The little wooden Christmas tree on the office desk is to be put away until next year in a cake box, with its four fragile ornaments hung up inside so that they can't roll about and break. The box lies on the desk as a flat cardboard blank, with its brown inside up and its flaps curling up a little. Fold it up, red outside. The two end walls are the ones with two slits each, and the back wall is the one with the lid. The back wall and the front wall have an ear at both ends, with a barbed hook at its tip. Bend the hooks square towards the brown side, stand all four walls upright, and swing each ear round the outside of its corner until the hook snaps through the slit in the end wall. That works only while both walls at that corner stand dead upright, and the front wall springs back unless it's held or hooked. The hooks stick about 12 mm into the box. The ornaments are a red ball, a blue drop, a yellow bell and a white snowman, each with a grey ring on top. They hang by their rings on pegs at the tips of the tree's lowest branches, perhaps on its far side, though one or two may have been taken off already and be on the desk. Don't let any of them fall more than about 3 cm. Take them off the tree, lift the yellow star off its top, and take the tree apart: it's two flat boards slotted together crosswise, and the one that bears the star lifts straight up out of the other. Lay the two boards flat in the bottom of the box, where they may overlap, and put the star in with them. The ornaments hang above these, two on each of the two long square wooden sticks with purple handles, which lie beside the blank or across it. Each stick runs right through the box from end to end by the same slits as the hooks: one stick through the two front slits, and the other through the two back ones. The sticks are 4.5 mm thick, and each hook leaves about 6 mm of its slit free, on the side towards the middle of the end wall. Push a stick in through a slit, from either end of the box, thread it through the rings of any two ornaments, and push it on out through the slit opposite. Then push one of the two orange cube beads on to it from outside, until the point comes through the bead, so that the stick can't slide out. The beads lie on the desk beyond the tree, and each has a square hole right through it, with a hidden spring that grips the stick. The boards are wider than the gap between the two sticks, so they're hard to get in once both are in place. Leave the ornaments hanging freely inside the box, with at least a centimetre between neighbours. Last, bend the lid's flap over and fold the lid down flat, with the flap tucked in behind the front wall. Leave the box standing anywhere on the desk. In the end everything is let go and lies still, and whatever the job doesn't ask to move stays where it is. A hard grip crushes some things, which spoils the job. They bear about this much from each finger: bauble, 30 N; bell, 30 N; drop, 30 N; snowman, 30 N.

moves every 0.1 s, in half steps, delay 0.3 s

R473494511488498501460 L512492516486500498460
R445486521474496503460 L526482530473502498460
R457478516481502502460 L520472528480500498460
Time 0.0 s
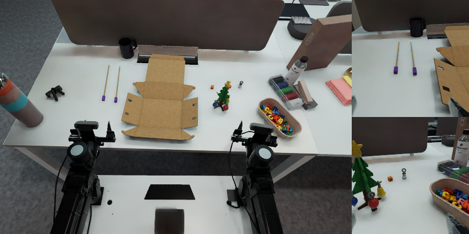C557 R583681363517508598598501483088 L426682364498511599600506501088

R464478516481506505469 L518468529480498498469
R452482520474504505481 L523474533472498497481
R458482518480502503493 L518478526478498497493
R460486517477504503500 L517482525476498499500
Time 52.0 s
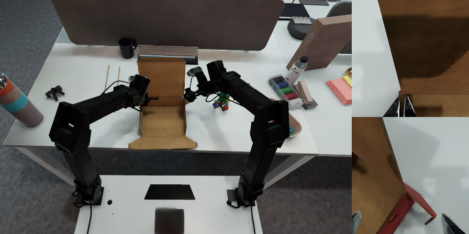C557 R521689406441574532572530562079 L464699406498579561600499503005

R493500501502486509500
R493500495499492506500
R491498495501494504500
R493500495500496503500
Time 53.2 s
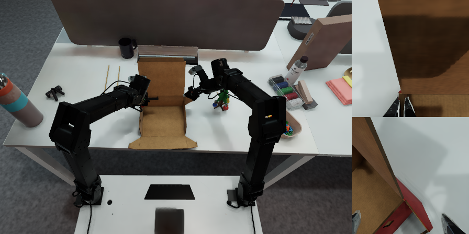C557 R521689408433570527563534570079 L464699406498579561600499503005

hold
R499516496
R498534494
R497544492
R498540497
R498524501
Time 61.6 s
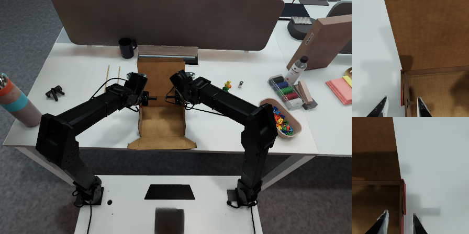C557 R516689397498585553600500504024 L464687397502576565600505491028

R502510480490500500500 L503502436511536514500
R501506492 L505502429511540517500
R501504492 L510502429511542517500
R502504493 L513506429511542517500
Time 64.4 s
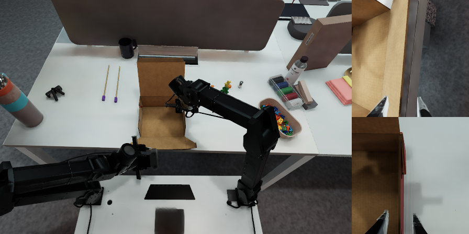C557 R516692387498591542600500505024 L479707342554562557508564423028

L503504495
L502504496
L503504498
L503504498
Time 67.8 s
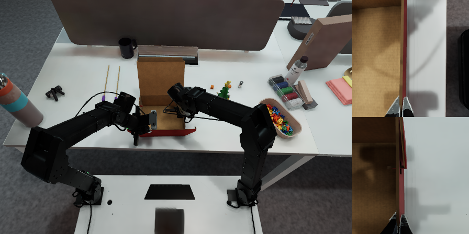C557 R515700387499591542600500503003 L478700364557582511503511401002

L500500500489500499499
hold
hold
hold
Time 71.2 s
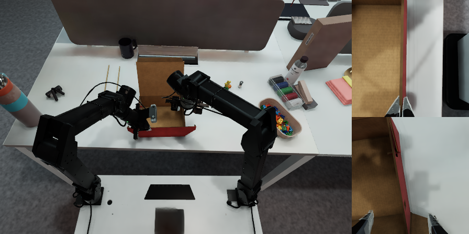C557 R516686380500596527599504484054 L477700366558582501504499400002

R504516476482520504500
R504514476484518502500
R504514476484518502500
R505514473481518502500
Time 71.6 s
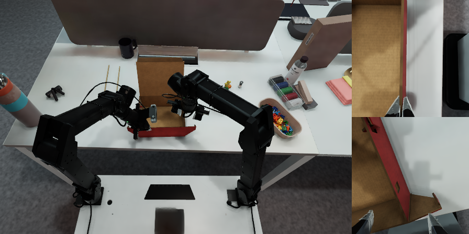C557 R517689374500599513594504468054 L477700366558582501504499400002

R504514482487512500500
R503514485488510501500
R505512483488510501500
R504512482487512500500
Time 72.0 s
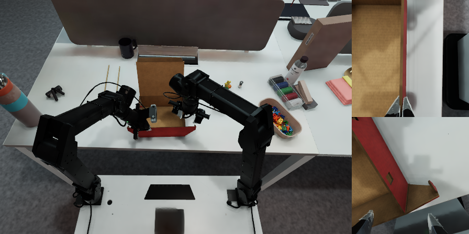C557 R517690371499600506591504459054 L477700366558582501504499400002

R504512479487512500500
R504512482487510500500
R503510488490506500500
R502508493494504499500
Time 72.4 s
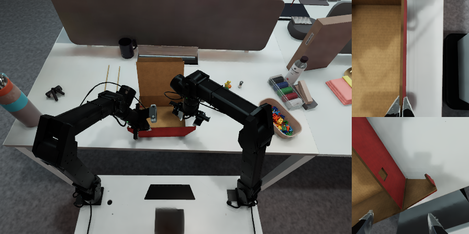C557 R517691369497600501588503453054 L477700366558582501504499400002

R503506495
R503506495
R502506496
R502506496
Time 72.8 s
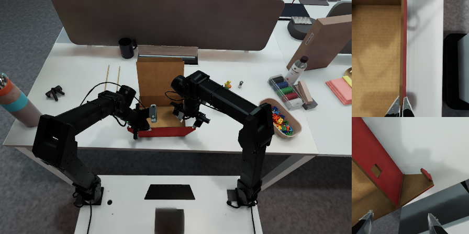C557 R517692367496600497586502450054 L477700366558582501504499400002

R503504498
R502504499
hold
hold
hold
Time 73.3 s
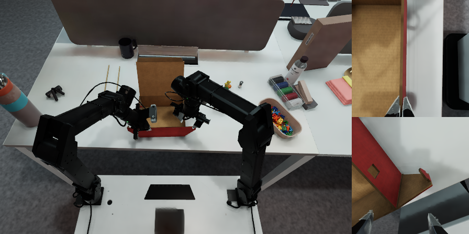C557 R518693367496600496586501449054 L477700366558582501504499400002

hold
R500514500
R502528499
R500536500
R498536504
R496522508501486502496
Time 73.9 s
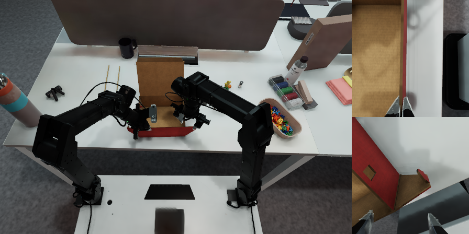C557 R518694366497600495586500449054 L477700366558582501504499400002

R497510512501474502500
R498500514503466500500
R500498513503466500500
R499498511503468500494
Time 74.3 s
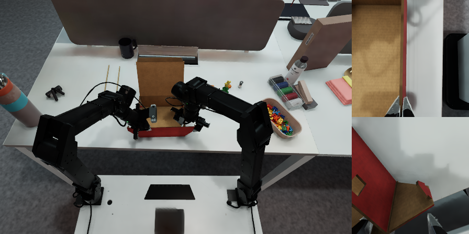C557 R518700367498600494588499453052 L477700366558582501504499400002

R500498513503468500494
R500498516503470500500
R498498517503470500500
R500498516504470499490
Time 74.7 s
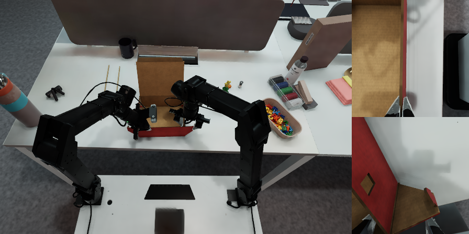C557 R518700368498600494596500471047 L477700366558582502504499400002

R498498514504470499490
R497498515504470499494
R497498515504470502500
R492498516504480502486
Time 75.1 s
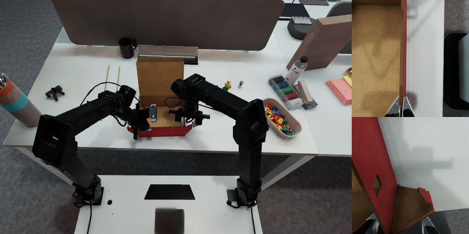C557 R519700369500600493599499488039 L477700366557582502504499400002

R491498520504490502486
R490498516504496502491
R490498510504498502490
R490498510504498502491
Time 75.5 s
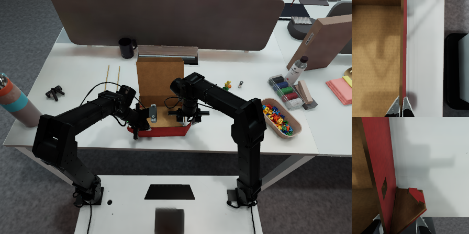C557 R518700371501600493600499502027 L477700366557582502504499400002

R490498510503498500480
R492498509503500500484
R499500508504500499494
R502498509504502499495
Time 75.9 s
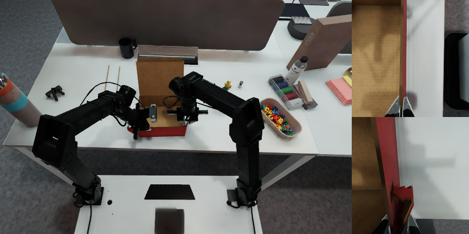C557 R516700372500600493600501503011 L477700366557582502504500400002

R502498509504502499495
R502498509504502499495
R502498509
R502500509
R502498509
R501500507
R501500507
R501500507
R501500507
R499500506
R499500506
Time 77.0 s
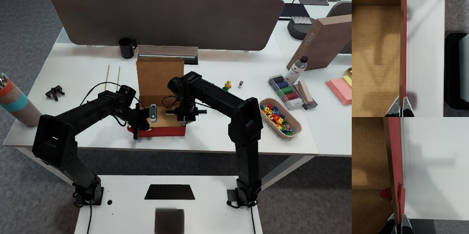C557 R516700372500600493600500504005 L477700366557582502504500400002

R501500504
R501500504
R501500504
R501498504
R500500503
R500500503
hold
L502500499500502500521
L502500499500502500521
L501500502500500500515
R501500494 L499498508
R499500493 L499500508
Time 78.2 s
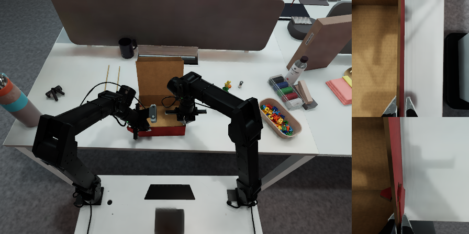C557 R515700373500600495600500504005 L477700365557582501504498400014

R501500492 L499500508
R501500492 L499500506
R501500492 L498478504
R499500493 L498456504503500500500
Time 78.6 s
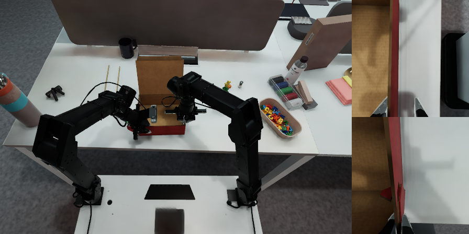C557 R515700374500600497600500504005 L478700365557582500503498400022

R499500493 L497444500
R499500493 L495446497504500502500
R497502492 L492466496497484505533
R497502492 L489484499491470507533
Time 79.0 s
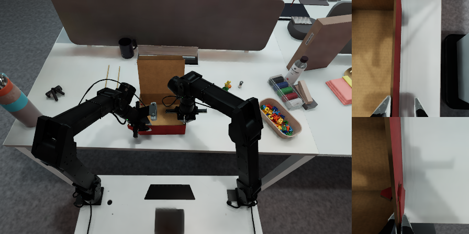C557 R516700374500600496600500502005 L478695366558582501503499400022

R497502492 L484498502487460510520
R498500494 L484500505487456510500
R498500497 L484502505487456510500
L483502508487456510500
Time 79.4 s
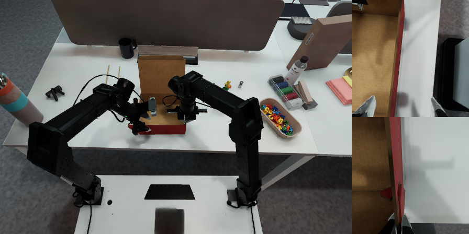C557 R516700374500600496600500502005 L477689365557582504513496401053

L483502508487456510500
L483502508487454510500
L482502506487454510500
L482502506487456510500
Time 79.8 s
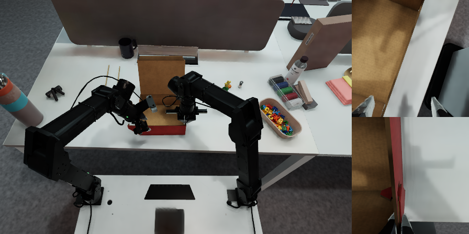C557 R516700373500600495600500502005 L475689365550586510540487409054

L481502505489456511500
L482502506489456511500
L482500506489454511500
L481500508487454510500
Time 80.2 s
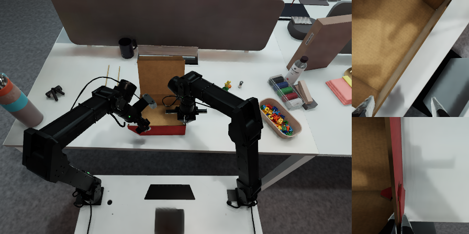C557 R516700373500600495600500503005 L474689365544589513559482422054

L482502506487454510500
L481504508489456511500
L482504506489456511500
L479504506489456511500
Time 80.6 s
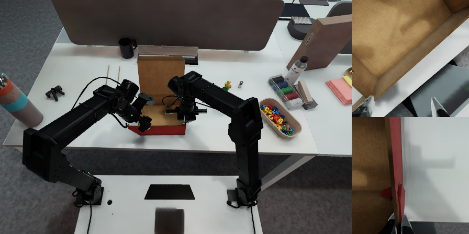C557 R516700373500600495600500503005 L472689365536592515578479441054

L481504505489456511500
L479504506489454511500
L479504506489454511500
L479504506489456511500
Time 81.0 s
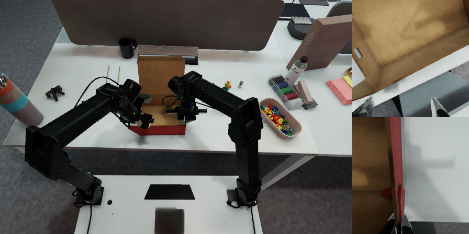C557 R516700373500600495600500503005 L470690365527595514592479467054

L481504505487456513500
L480504503487456513500
L480504503489456511500
L478504505489456511500
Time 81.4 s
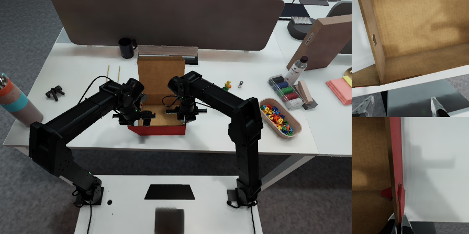C557 R516700373500600495600500503005 L469691365521597511598480491054

L478504505489456511500
L477506503488456514500
L477506503488456514500
L477506503488456514500
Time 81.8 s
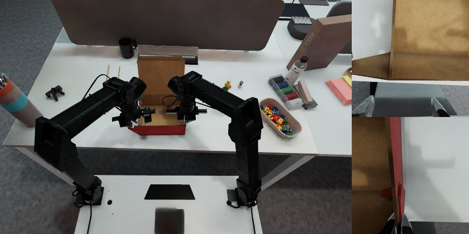C557 R516700373500600495600500503005 L467691364515599506597484517054

L477504503488456514500
L475504504488456514500
L480502503493472511500
L484502502499486508500
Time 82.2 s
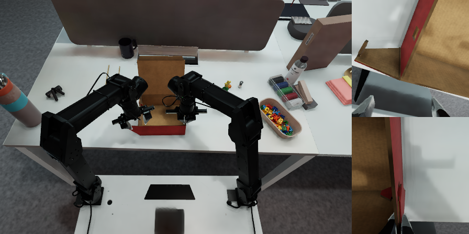C557 R516700373500600495600500503005 L466692364509600499590492542054

L487500503501496507500
L488500504502498506500
L488500504502498506500
L488500504502498506500
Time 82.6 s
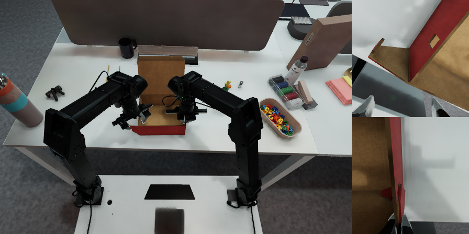C557 R516700373500600495600500503005 L464692364507600495583497555054

L490500503502498506500
L493500501
hold
hold
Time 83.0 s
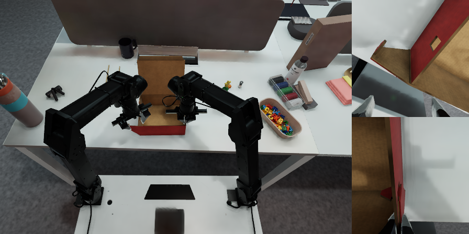C557 R516700373500600495600500503005 L463692364505600496583498556054

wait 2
L497500510
L496500518
L498516517
L501532507
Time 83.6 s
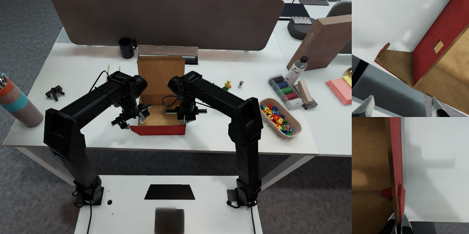C557 R516700373500600495600500503005 L463692365504600496583499556054

L502540503
L504542505
L502526509502516499496
L501512512502528499500
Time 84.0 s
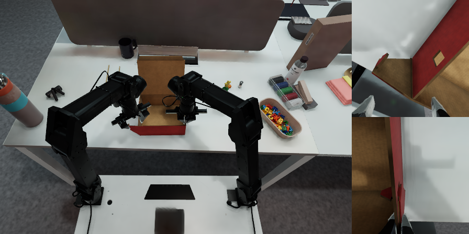C557 R516700373500600495600500503005 L462697366503600496582500557054

L500502513502534499500
L501500514503536500500
L500500513501534502494
L500502510500532500494
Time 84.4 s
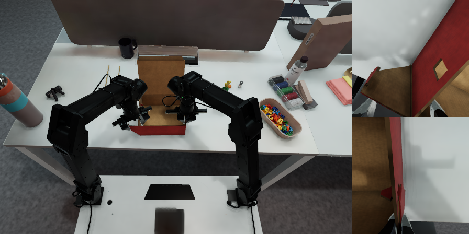C557 R516700373500600495600500503005 L462700367503600496587499549051

L501502512500532500500
L504500515502532499500
L504500515502530499490
L504500515503530500490
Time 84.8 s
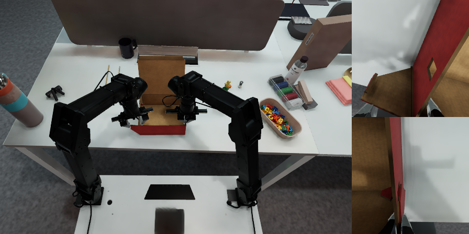C557 R516700373500600495600500502005 L461700369502600495595500531046

L504500515502530499495
L506500513503532498500
L508500517503522498486
L512500518503510498486
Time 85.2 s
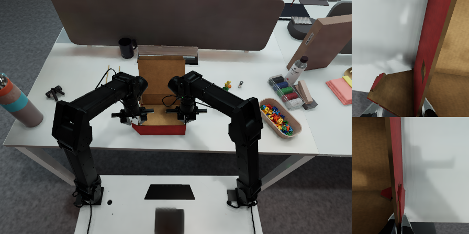C557 R516700374500600495600500502005 L461700370500600494599500513037

L512500516503504498491
L510500513502502499490
L511500511502502499491
L510502510503502498480
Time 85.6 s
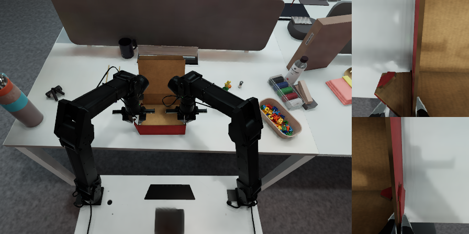C557 R516700374500600496600500502005 L462700372500600494600500504024

L509502508504502499484
L503502510504502502494
L501502512
L500500510
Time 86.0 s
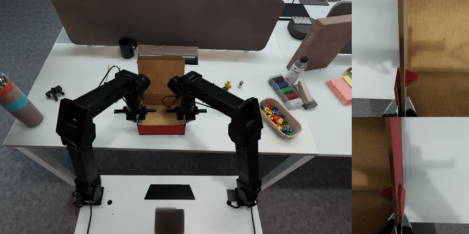C557 R516700374500600496600501503005 L464700372502600494600499503005

L499500511
L499500511
L499502511
L500502510
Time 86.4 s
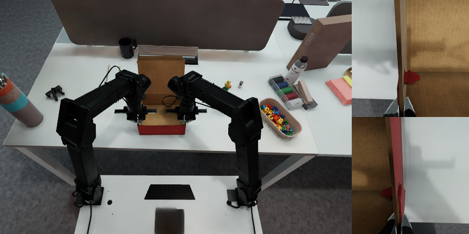C557 R516700374500600495600500503005 L464700372501600494600499503005

L499500508
L499500508
L498500507
L498500507
L499500506
L499500506
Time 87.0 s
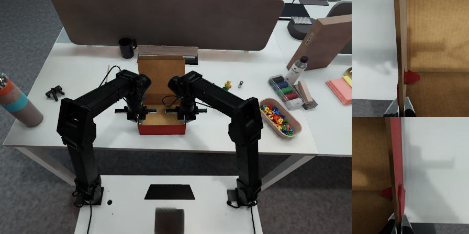C557 R516700374500600496600500503005 L464700373501600494600499502005

L499500506
L498500504
hold
R499500496
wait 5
R500500497498498501515 L500500503500498500516
R500500497498498501515 L500500503502498499516
R501500504502500499512 L504500492495500497512
R503500520509504498500 L511502469485504494500
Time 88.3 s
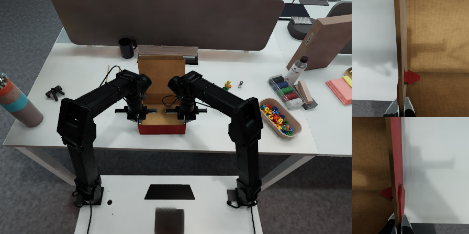C557 R516700373500600495600500503006 L464700374500600496600500503006

R503500520509504498500 L510502471488504494500
R502500516507504499500 L506500482492502496500
R502500509 L503500490
R501484504 L501482494
